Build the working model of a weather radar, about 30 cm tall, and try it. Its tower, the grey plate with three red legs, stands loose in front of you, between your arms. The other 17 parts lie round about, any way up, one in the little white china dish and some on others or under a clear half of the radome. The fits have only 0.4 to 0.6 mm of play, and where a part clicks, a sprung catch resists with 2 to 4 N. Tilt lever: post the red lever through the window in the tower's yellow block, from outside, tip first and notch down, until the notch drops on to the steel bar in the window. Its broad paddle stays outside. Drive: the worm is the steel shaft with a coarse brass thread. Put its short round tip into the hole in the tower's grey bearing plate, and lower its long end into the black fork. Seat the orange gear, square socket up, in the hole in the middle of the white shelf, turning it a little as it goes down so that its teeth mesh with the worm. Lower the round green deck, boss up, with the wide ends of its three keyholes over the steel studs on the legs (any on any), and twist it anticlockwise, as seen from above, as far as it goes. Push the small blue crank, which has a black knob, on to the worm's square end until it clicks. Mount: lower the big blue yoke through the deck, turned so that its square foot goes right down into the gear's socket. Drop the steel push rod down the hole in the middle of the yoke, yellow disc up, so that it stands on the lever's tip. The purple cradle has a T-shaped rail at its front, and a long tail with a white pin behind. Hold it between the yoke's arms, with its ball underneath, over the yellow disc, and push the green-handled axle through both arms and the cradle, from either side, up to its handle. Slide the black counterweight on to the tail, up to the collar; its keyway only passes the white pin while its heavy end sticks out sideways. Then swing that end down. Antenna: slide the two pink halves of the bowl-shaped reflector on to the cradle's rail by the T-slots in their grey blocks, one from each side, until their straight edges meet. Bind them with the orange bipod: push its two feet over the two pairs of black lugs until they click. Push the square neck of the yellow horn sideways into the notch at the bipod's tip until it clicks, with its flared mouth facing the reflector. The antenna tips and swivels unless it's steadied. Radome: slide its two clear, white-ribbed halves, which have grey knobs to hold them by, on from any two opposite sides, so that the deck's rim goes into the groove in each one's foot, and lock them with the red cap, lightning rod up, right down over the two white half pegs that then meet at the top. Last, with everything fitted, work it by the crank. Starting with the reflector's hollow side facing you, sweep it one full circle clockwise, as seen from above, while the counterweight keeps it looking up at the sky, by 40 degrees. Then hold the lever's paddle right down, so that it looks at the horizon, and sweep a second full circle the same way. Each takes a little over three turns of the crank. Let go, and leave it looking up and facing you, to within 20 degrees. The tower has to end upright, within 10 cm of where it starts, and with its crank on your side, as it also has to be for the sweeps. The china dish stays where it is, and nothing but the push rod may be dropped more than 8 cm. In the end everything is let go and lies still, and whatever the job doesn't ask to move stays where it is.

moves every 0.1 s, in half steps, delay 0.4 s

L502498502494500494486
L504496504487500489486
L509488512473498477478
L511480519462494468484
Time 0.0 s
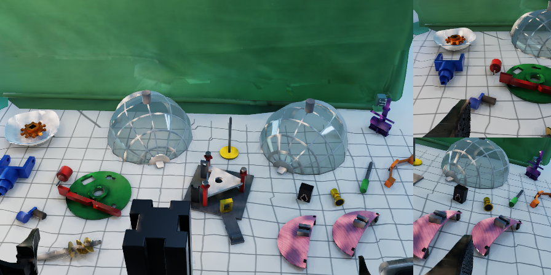C540 R575641351502524597597478504100 L426639361503523597600499497100

L514476535450486459478
L517478547441480453484
L519488555441474453477
L514496545456476466484
L511502553454470472492
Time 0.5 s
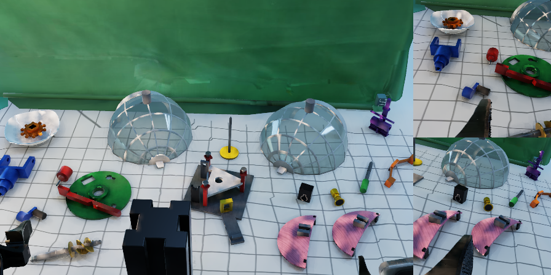C540 R575641351502524597597478504100 L426637363504537593599489500068

L514512571449460477489
L521520589443450475490
L523540599443438483495
L526554603445434491500
L529576599452428499500
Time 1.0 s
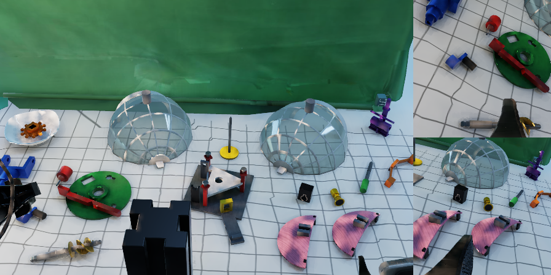C540 R575641351502524597597478504100 L430634376503570571589466529037

L529588595458426506500
L526590579469432514500
L523588563477440517500
L516568539485456517500
L509548524491468515500
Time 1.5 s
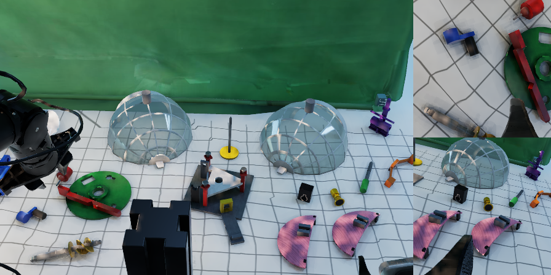C540 R575641351502524597597478504100 L436644396486591540566478572032

L502524508495482510500
L498510502498490506500
L498502498498496504500
hold
hold
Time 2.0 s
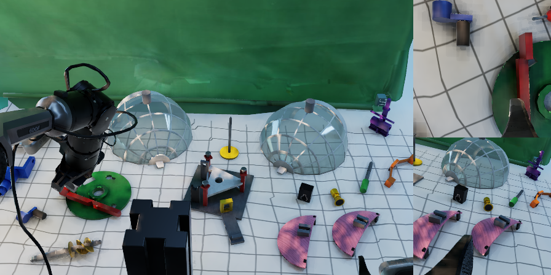C540 R575641351502524597597478504100 L441660408468593520539494592032

L498502496
L498502498
hold
hold
hold
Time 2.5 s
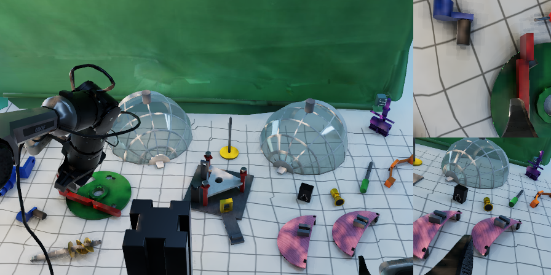C540 R575641351502524597597478504100 L440660408467592519537495593032

hold
L496506500
L494512502500498502500
L488526507
L484540509498498502500
L481550513
L477558513496500502500
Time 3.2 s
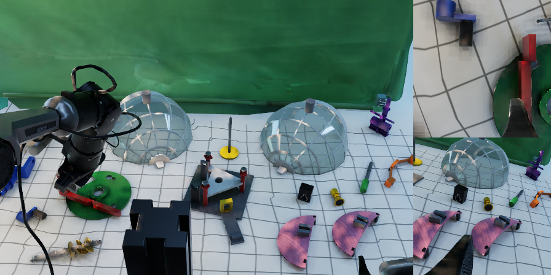C540 R575641351502524597597478504100 L440661408465592518537495593032

L477556511
L479552511
L482542507
L484534505
L488524503
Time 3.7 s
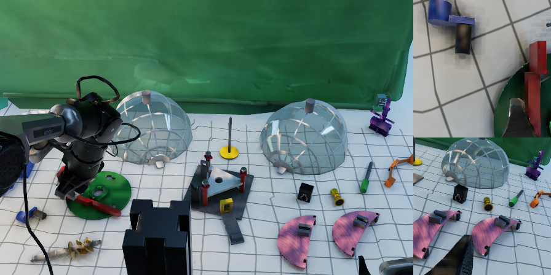C540 R575641351502524597597478504100 L438669410464592517537498593032

L490518503
L494512500
L494510498
L496508498
L496506498
